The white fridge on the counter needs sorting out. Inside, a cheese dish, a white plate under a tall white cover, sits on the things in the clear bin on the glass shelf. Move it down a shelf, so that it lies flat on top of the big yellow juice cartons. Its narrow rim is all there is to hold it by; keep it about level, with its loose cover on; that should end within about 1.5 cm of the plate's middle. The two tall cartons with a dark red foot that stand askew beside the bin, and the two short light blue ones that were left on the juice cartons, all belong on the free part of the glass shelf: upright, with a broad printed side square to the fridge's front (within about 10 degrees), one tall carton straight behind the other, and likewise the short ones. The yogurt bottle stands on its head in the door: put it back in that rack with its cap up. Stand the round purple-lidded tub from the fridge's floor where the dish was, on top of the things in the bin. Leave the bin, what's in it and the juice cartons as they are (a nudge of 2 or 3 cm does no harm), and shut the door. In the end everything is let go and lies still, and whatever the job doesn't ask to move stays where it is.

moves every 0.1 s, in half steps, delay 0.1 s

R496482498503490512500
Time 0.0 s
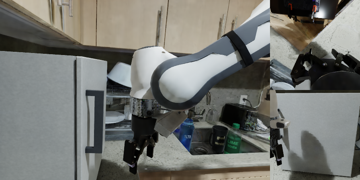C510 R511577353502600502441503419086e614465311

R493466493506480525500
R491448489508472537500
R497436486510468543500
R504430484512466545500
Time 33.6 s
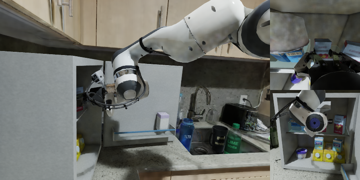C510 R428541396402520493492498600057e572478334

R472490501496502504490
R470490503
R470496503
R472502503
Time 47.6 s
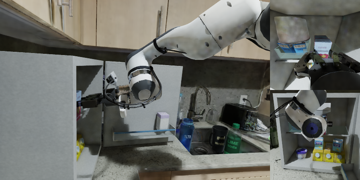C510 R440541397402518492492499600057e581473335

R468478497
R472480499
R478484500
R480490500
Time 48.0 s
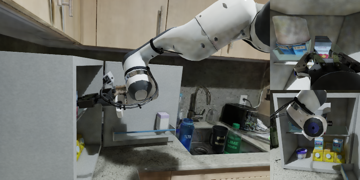C510 R437541396402518491491499600057e579474335

R484496500
R484502500
R486502501
R488502501
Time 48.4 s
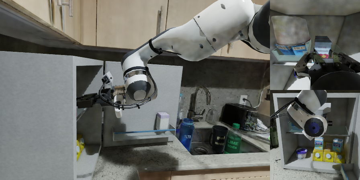C510 R436541396402518491491499600057e578474335

R490502501
R490502501
R490502501500502500525
R492502501500502500525
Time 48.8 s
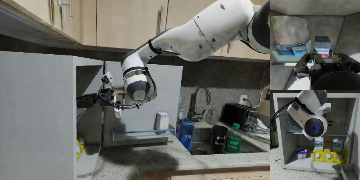C510 R436541396402517491491500600057e577475336

R494502499500502498524
R496496502502502500518
R499482506502502500509
R503474508
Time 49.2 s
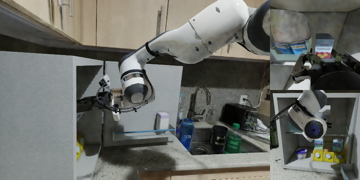C510 R434544395402519490490500600081e576476336

R507476507
R510484503
R510490499
R510494499
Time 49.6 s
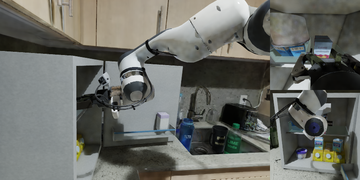C510 R434542396402518492491499600081e576476336

R510498497
R510502497
R510504497
R508504497
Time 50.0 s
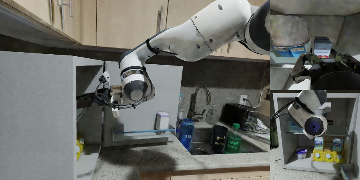C510 R434541396402518492492499600081e577475336

R506502497
R504500498
hold
hold
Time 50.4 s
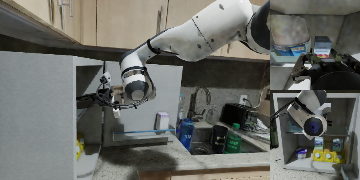C510 R435541396402518492492500600081e577475335

hold
hold
hold
R522500500
R546500503
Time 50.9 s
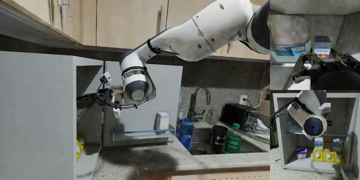C510 R435541396402519492492499600081e578474335

R572498503
R592494503
R592492501
R589510493502500504500
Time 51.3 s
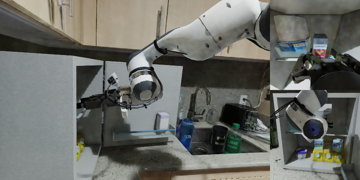C510 R446542398402519492492501600081e584472335

R584530486504502504500
R574542485504504504500
R550560485503508506500
R527570487503510508500
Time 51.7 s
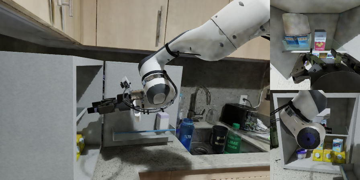C510 R457548397402519493493501600081e589470334

R509580487503512508500
R499588488503514506500
R491596491505514507500
R487600491506514505500
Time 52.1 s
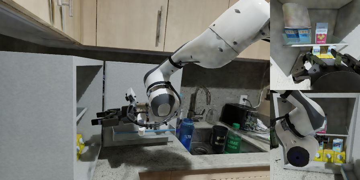C510 R460560394401516498499502600081e587471334

R471600489506512505500
R457596490506512503500
R447588491506510503500
R452566495506508503500
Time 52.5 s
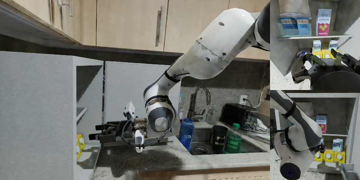C510 R458573391401515503503502600081e580474336

R445548503506506503505
R441532508506506501505
R437526508506504501500
R439524506506504501500
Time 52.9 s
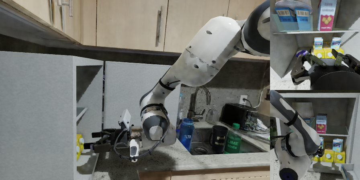C510 R454577389401514504504502600086e575477337

R445526507506504501500
R451528507504506498500
R455526510504506498500
R457524508504506498500
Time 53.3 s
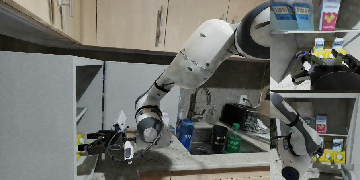C510 R449579388401514504504502600086e571479337

R457524508506504499500
R459524508506504499500
R465524509506506497500
R469522511506506497500
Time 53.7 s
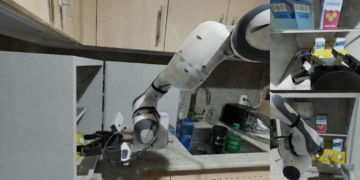C510 R447580388401513503504502600086e570480338

R473520509504506496500
R477518510504506496500
R477516510504506496500
R479516510504506496500
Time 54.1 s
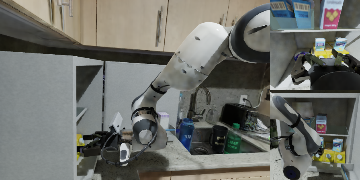C510 R446580388401514504504501600086e568481338

R479516508
R485512505
R491508505
R498502504
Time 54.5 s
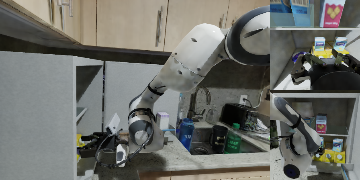C510 R443582389401515506506500600086e567482338

hold
R504496500
R504496500
R504496500
R504496500
R504496500
R504496500
R504496500
R504496500
R474498501
R445502503
R438504502
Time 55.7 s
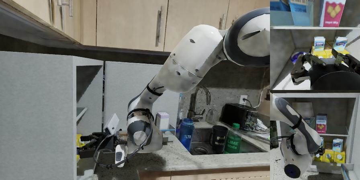C510 R442582389401514507507499600086e565483338

R424514498
R424524498498498500500
R428526501
R433528503
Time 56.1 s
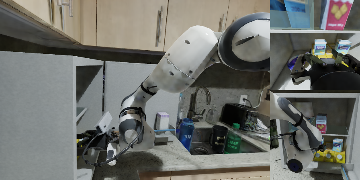C510 R433581389401514506506498600086e562486338

R445524505
R451522503
R458518502
R462518500
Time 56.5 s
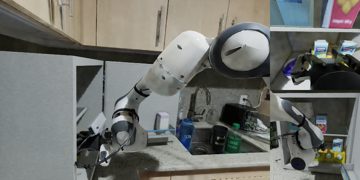C510 R428582390401514506506498600086e558489339

R464518498e480526514
R466518499e480524514
R466516501
R474514503
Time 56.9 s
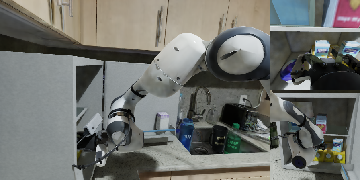C510 R424583389401514506506498600086e557491340

R480514504
R483514504
R487514505
R488514503
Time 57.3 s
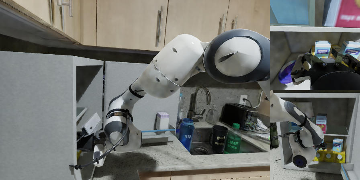C510 R423583389401514506506498600086e556492340

R490512503496500500460
R494508501498500500460
R496504502498500500460
R498500500500500500460
